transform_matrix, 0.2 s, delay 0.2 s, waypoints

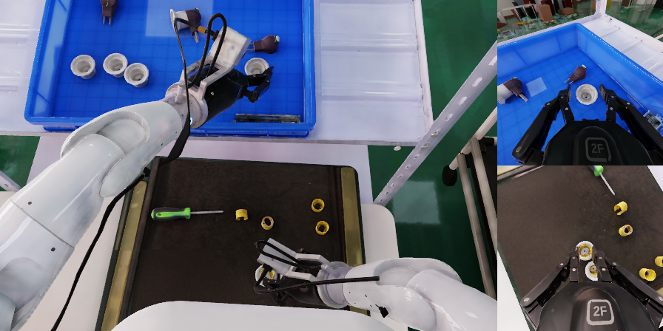R 417 -56 92, 21 46 -86, 91 -41 0, 23. L 773 -3 352, 79 -41 -46, -49 -87 -8, 59. Camera 222 -29 1033, 43 3 -90, 7 -100 0
right matrix: 0.349 0.914 0.208 0.417 0.790 -0.406 0.459 -0.056 0.504 0.004 -0.864 0.092; gripper: 0.023
left matrix: 0.364 -0.492 0.791 0.773 -0.288 -0.867 -0.406 -0.003 0.886 -0.080 -0.458 0.352; gripper: 0.059

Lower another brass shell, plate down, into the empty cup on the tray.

right matrix: 0.353 0.912 0.208 0.418 0.788 -0.410 0.460 -0.054 0.505 0.001 -0.863 0.080; gripper: 0.011
left matrix: 0.371 -0.490 0.789 0.777 -0.282 -0.869 -0.407 -0.007 0.885 -0.071 -0.460 0.336; gripper: 0.058
